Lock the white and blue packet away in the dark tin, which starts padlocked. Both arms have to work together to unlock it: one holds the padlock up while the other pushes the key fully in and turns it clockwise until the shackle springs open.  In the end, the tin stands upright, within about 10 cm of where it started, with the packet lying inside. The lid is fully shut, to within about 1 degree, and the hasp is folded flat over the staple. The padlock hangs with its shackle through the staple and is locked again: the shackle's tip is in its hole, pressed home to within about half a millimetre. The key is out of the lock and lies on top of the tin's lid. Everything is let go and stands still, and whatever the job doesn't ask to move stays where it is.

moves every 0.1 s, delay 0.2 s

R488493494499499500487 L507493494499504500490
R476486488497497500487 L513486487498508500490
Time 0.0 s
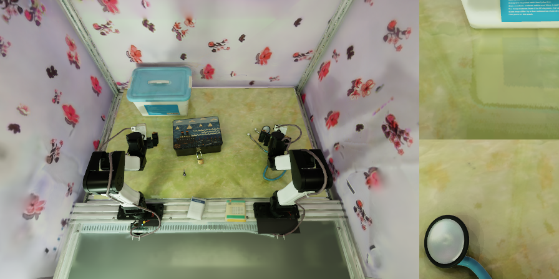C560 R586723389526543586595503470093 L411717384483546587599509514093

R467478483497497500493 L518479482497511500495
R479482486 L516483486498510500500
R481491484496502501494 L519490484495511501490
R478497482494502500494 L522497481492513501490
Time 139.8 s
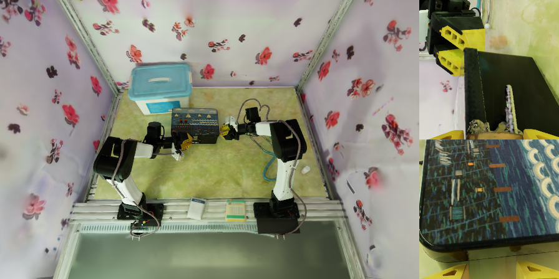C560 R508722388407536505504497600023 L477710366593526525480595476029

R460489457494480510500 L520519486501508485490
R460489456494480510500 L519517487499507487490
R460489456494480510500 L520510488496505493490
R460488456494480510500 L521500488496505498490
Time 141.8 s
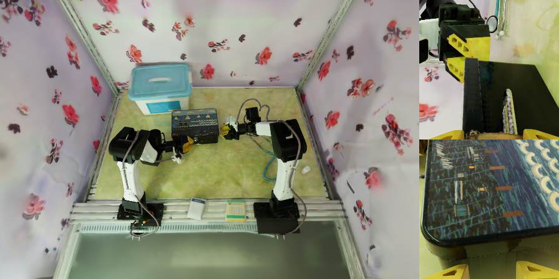C560 R509723388407537506505496600023 L478715366597510523493598484029

R460488455493480510500 L521495486495506505490
R460488455493480510500 L521493486496506506490
R461488455493480510500 L522490486500507506490
R461488456493480510500 L523488486503508506490
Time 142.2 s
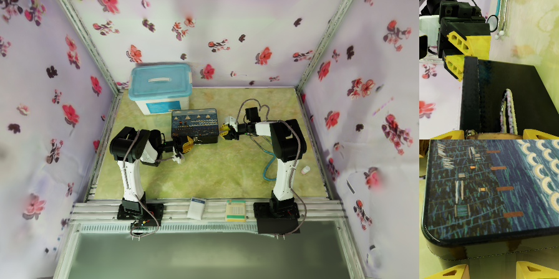C560 R508723388407537506504496600023 L478715366597511524494598479029

R462488457493481510500 L524486487505508506490
R463489458494481510500 L525485487506508505490
R464489458494481510500 L525486488507509503490
R464489459494482510500 L524486489507509501490
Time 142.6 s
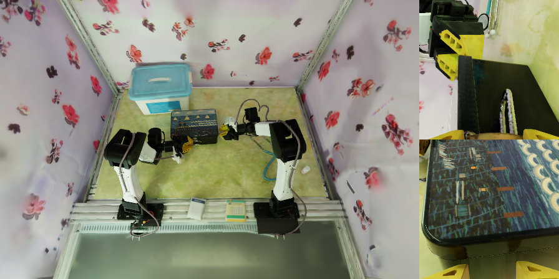C560 R507722387407537504503496600023 L478715366596517524489596475029

R464489459494482510500 L524486490507509500490
R464489459494482510500 L524486490507509500490
R464489459494482510500 L524485490507509500490
R464488460494482510500 L524485490507509500490
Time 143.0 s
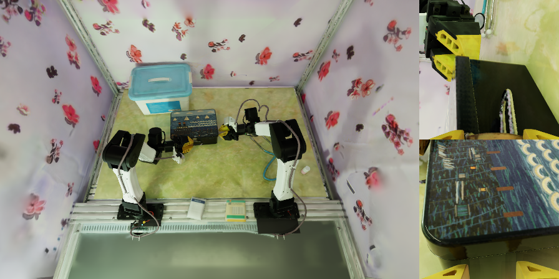C560 R507723387407537504503497600023 L478715365595519524488596475029

R464488460494482510500 L524485490507509500490
R464488460494482510500 L524485490507509500490
R464489461495482509500 L523485490507509500490
R465489462495483509500 L523485490506509499490
R464489462496483509500 L526475490507510503490
R464489462496483509500 L529464490509511508490
R464490463497483509500 L530463491509511508490
R464490463497483509500 L531466491511512505490
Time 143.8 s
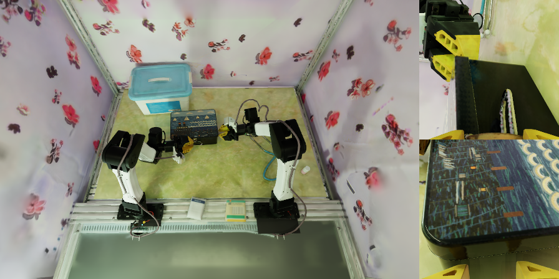C560 R507723387407537504503497600023 L478714365595521524486595474029

R465491463497483508500 L528479490511512498490
R465491462496483508500 L526489489510511493490
R465491462496483508500 L524500488508510488490
R465491462496483509500 L521510488507509483490
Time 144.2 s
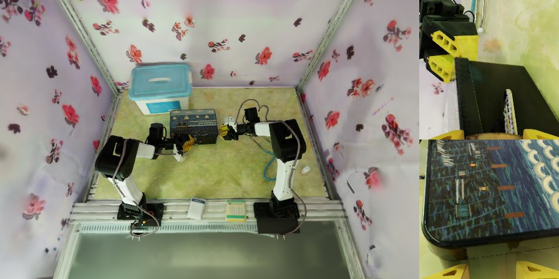C560 R507722387407536504503496600023 L479712365593528524479594472029

R464490461496482509500 L520509488505508482490
R462490458495481509500 L518513487498508484490
R461490456494481509500 L519506485494507491490
R461490456494481510500 L520500485492507497490
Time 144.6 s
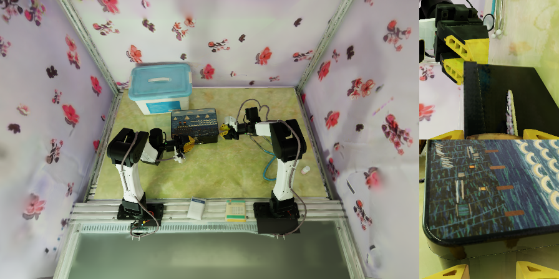C560 R508723389407537507505494600023 L479715366596511524493598484030

R461490456494481510500 L522489484493507505490
R461490456494481509500 L523480484495508510490
R461490457494481509500 L526472484499509514490
R462490458495481509500 L530468485505510516490
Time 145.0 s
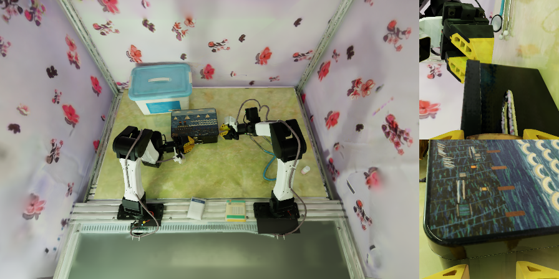C560 R508723388407537506505494600023 L479715366596509525496598481030

R463492459495482508500 L531474487507511513490
R463492460495482508500 L531479488507512509490
R463492459495482508500 L528492487507511502490
R463491459495482508500 L525501485505510496490
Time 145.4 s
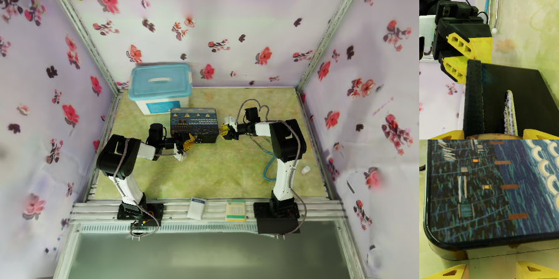C560 R508722388407536505504495600023 L480709366594523525483596476030

R463491458494482509500 L523512484503509490490
R462490458494481509500 L521519483501508486490
R461489457494480510500 L521513483501509488490
R461489457494481510500 L521508484500508488490
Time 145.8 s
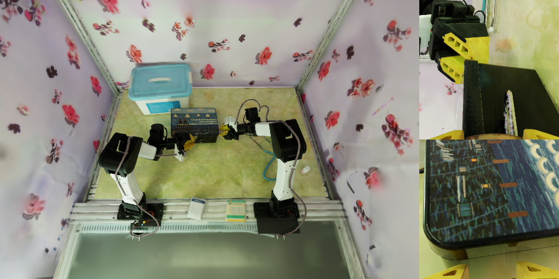C560 R508723389408538507505494600023 L480711367594522525483596477029

R461488457494480510500 L520507485497508488490
R461489456494480510500 L520504484495508492490
R461489456494480510500 L521499484493508497490
R461489456494480510500 L521495484492508502490
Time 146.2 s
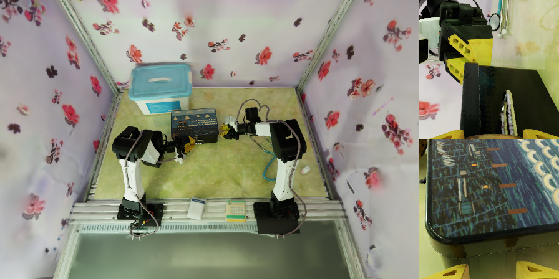C560 R508723389408538507505494600023 L480716366596509525495599484029

R461489456494480510500 L522494484493508505490
R461489456494480510500 L522492483495509506490
R461489456494480510500 L523490483498509506490
R462489457494481510500 L524489483501510506490
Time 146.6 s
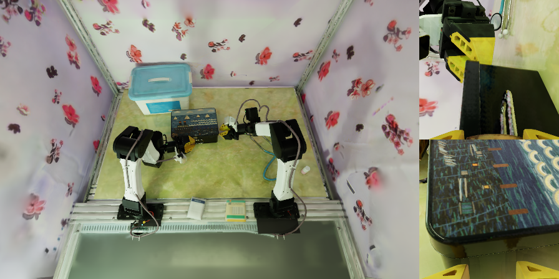C560 R508723388408537507505494600023 L480715367596509526497598479029

R462489458494481509500 L525487483503510506490
R463490458494481509500 L525488484504510505490
R464490459494482509500 L526489485504510503490
R464490460494482509500 L525489485505510501490
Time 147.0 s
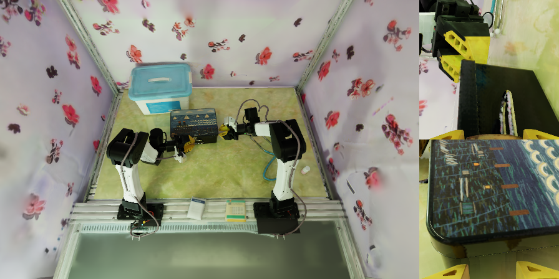C560 R507723388407537506504494600023 L480714366596515526491597476029

R465490460494482509500 L526488486505510500490
R465490460495482509500 L525487486506511500490
R465490460495482509500 L525486486506511500490
R465490460495482509500 L525486487506511500490
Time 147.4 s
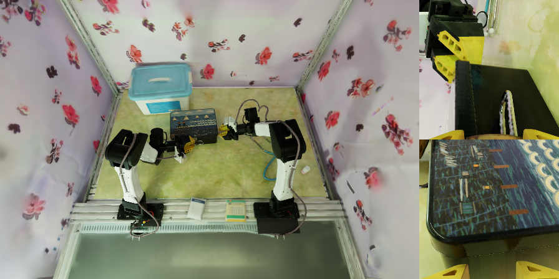C560 R507723388407537505503495600023 L480715366595517526489596475029

R465490461495482509500 L525486487505510499490
R465490461495482509500 L525485487505510499490
R465490461495482509500 L525485487505510499490
R466490462495483509500 L524485488505510499490
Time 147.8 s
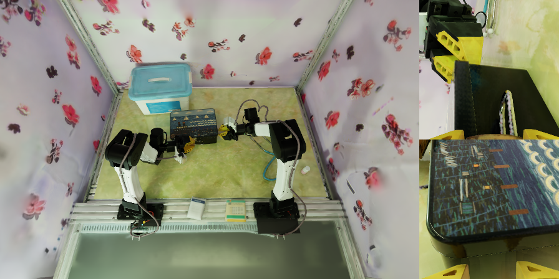C560 R507723387407537505503495600023 L480715366595518525489596475029

R467490464495483508500 L523486488505509499490
R468491465496484508500 L522486489505508499490
R469492467496485508500 L521486490505507499490
R471493470497486507500 L522477492506507504490
R473493472498487507500 L523468494506507509490
R473493472498487507500 L523468495507507510490
R473493472498487506500 L524471496509508508490
R473494471497487506500 L522484494509508501490
R473495471496487506500 L520493493509508495490
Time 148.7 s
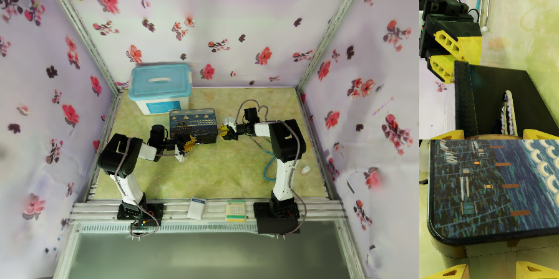C560 R507722387407536505503494600023 L481712366593526525482594471029

R473494471496487506500 L518503493508507489490
R473494471496487506500 L516511492507506484490
R472493469496486507500 L515509491506506483490
R500500500500500500500 L500500500500500500490
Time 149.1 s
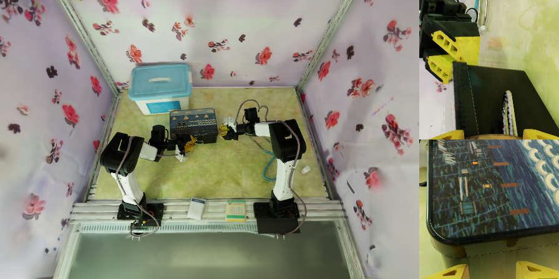C560 R507723388407537506504493600023 L481714366594523526484595473029

R500500500500500500500 L500500500500500500490
R498499498 L499498495493500503490
R498500498 L499501496495500502490
R498500499 L500501496496500502490
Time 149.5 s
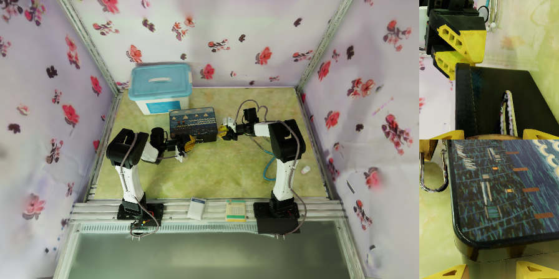C560 R506723387407536505502493600023 L480715368595517527489597478029

R498500499 L500501496497500502490
R498500499 L500501496497500502490
R498500499 L500501494496500503490
R498500499 L501501491496500504490
R498500499 L501501488496500504490
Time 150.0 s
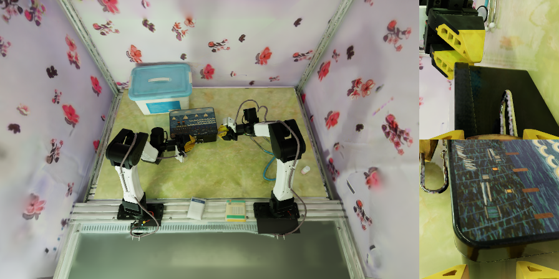C560 R506722387407536504502493600023 L480715368595518527489597477029

L501501486497501505490
L502501485498501505490
L503502484498502505490
L503502485498502504490
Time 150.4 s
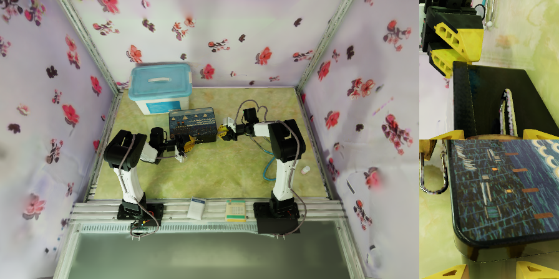C560 R506722386407536504502494600023 L480715367594520528487596474029

L504503485499502504490
L505503486499503504490
L505503486499503503490
L505503487498503503490
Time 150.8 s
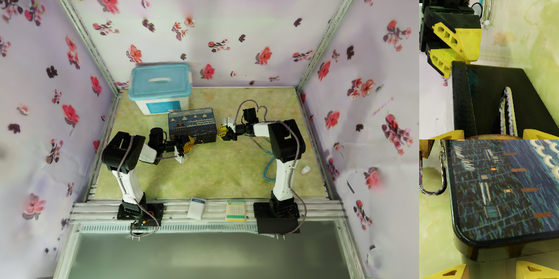C560 R505722386407536503501494600023 L479715366593521529486596474029

L505503487498503503490
L506502487498503503490
L505503487498503503490
L506503487498503503490
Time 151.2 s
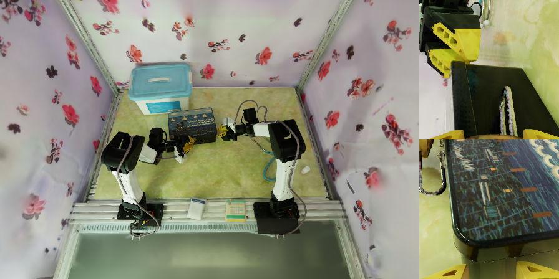C560 R505722386407536503501494600023 L479715366593522529486596474029

L506503487498503502490
L506502487498503502490
L506502487498503502490
L506502487498503502490
L506502487498503502490
L506502487498503502490
L506502487498503502490
L505502488498504502490
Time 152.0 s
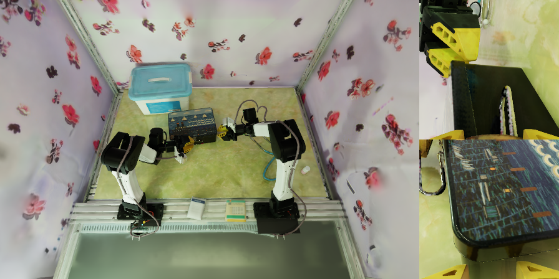C560 R505722386407536504501494600023 L479715366593522530485595474029

L505502489498504501490
L505502489498505501490
L505502490498505501490
L505502490498504501490
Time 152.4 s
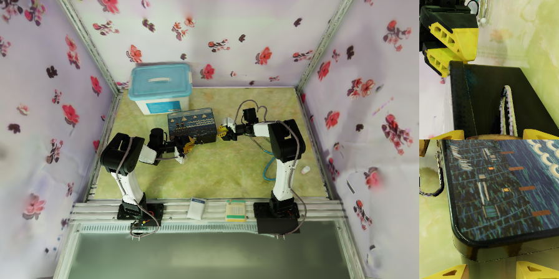C560 R505722386407536504502494600023 L479715365592524530484595474029

L505502490498504500490
L505501490498504500490
L505501490498505500490
L505501490498505500490
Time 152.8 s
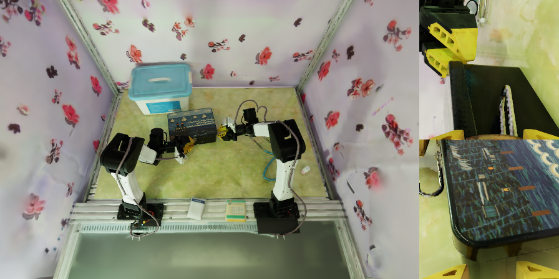C560 R505723386407536504502494600023 L479715365592524530484595474029

L505501490498505500490
L505501490498505500490
L505501490498505500490
L505501490498504500490
R497499499500499501500 L507499491498503500490
R494499497500498501500 L509498492
R489498491499495502500 L512496491499502499490
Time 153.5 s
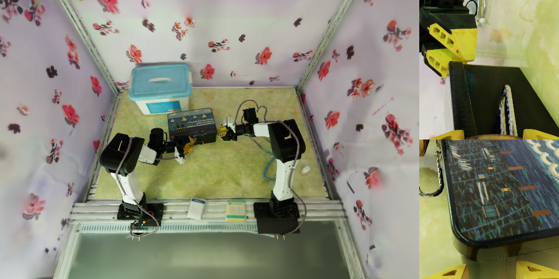C560 R505723386407536504502494600023 L479715365592524531483595475029

R483497486499492504500 L514493492
R475494477498488506500 L518489490500503498490
R469492469497484508500 L521485490501505497490
R466490465496482509500 L526473491504508500490
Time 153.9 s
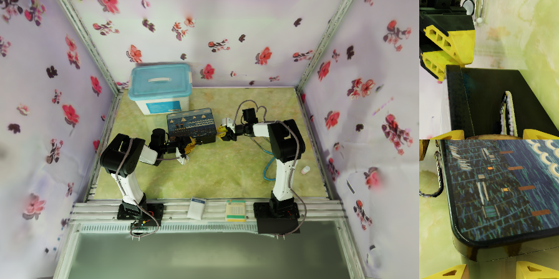C560 R505723386407536503501494600023 L481715365591526532482595474029

R463489460495481510500 L530462492506511503490
R464489461494481510500 L530462493507512503490
R465490462494482510500 L530466494508513501490
R466490462494482510500 L526478493509513495490
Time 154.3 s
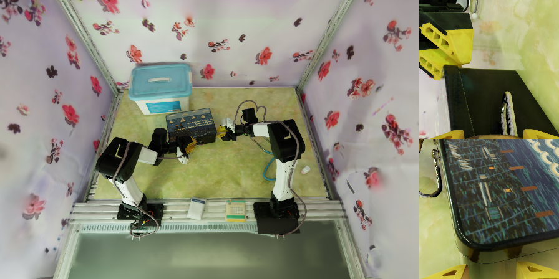C560 R505722386407536503500493600023 L482714365589531534479593470029

R466490462494482510500 L523487491508512490490
R466490462494482510500 L521496490508511485490
R467490462494482510500 L518505489507510481490
R467490462494482510500 L517505489505510480490
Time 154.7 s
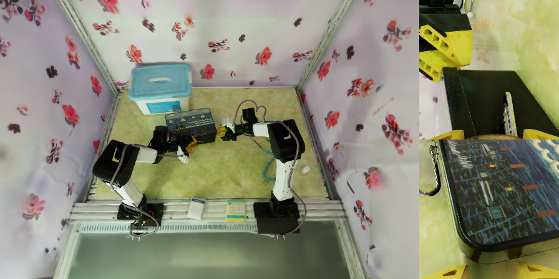C560 R504722386407537503500492600023 L483713365587536533475592469029

R466489460493481511500 L515506488501510480490
R466489458492481512500 L515502486496511486490
R466489456492480512500 L515497484493511492490
R467489456492480512500 L517487484492511500490
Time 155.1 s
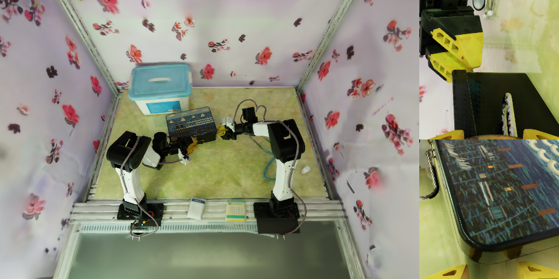C560 R505723388408539506503490599023 L483716366591518537488598482030

R467490456492480512500 L519479484493511505490
R467490457492480512500 L522472486495512509490
R469491459492482511500 L526467489501514510490
R471492461492483510500 L526472492504514507490
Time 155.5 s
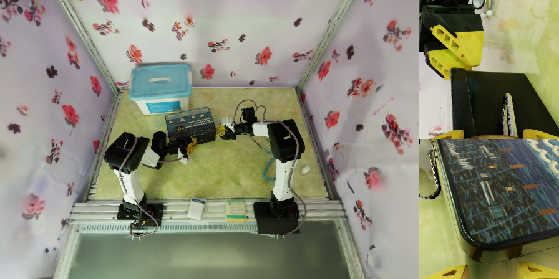C560 R504722387408538505501491600023 L483714365590523537486596474030

R472493462492483510500 L526474493506514503490
R472493462492483510500 L524482491507513496490
R472494462492483510500 L522488490508512490490
R473494463492484510500 L520496489508511485490
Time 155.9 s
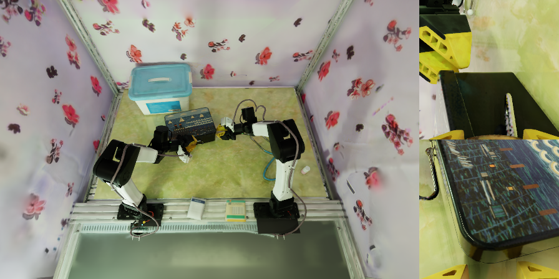C560 R504722387407537504501490600023 L483713365587536534475591468030

R473494463492484509500 L518503489507511481490
R473493463493484510500 L517499488505511482490
R471491461492482511500 L515503486500511483490
R470490459492482511500 L513509484495510485490
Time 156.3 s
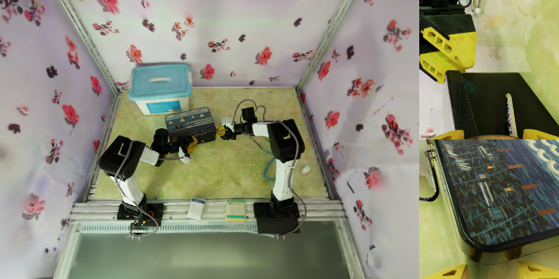C560 R505723388408539506502490599023 L484715366589527537481595476029

R470490459492482511500 L514506484493511489490
R470491458492481511500 L514503483492511494490
R470491458491481511500 L515500483491511499490
R470490458491481512500 L516498483491511501490
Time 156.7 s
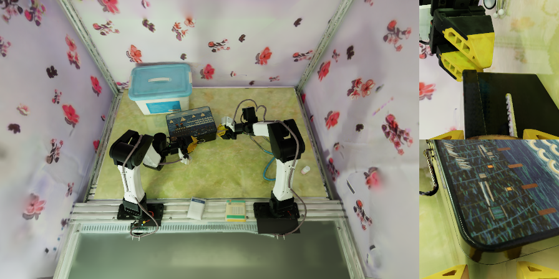C560 R505723389408539507503489599023 L483715367591515538491598483029

R470491458491481511500 L516495483492511502490
R470491459492482511500 L517492484495511503490
R471491461492483511500 L519489486498512503490
R472491462493483511500 L520488487500512502490
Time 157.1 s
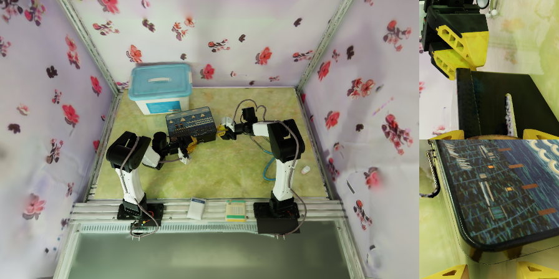C560 R505723388408539506502491600023 L483715366590520538489596476029

R473491463493483511500 L521488488502512500490
R473491463493483511500 L521487488503512498490
R473491463493483511500 L520487488503512497490
R473491463493483511500 L520487488503512497490
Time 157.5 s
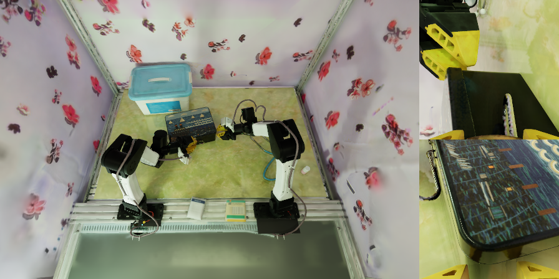C560 R504723388408539505502491600023 L483715366589526537484595472029

R473491463493483511500 L521487488503512497490
R473491464493483511500 L521487488503512497490
R473491464493484511500 L520486488503512496490
R473491463493484511500 L520486488503512496490
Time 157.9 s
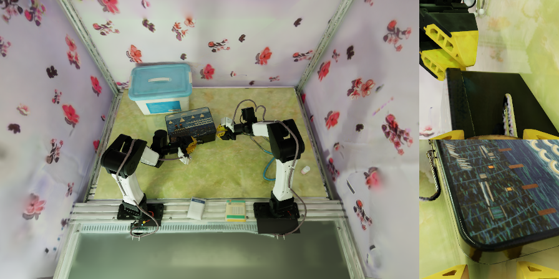C560 R504723387408539505502491600023 L483715366589527537483595472029

R472491463494483510500 L523478491504512501490
R470490463494483510500 L526469493504511505490
R470490463494483510500 L526468494504511505490
R469490463495483510500 L525468495507511503490
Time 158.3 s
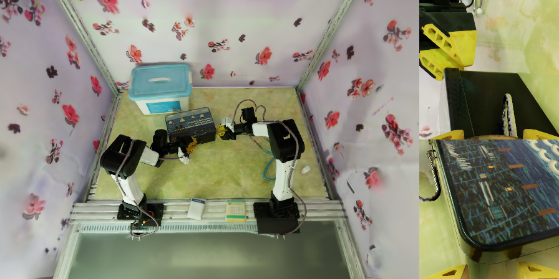C560 R504723387408539505502491600023 L483715366588530536481593470029

R468490462495482509500 L522477493508511496490
R467490463495482509500 L519483492510510491490
R468490463495483509500 L517492492510509485490
R468491463494483509500 L516499491509509480490
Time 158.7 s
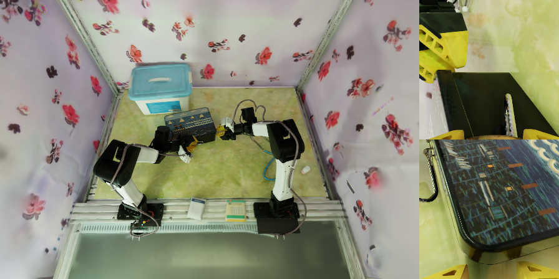C560 R504723387408538505501490600023 L484714366585538535474590466029

R469491463494483509500 L517497492507509482490
R468490461493482510500 L515502489501509483490
R467489458493481511500 L513508487496509485490
R467489457492481511500 L514505487495510489490
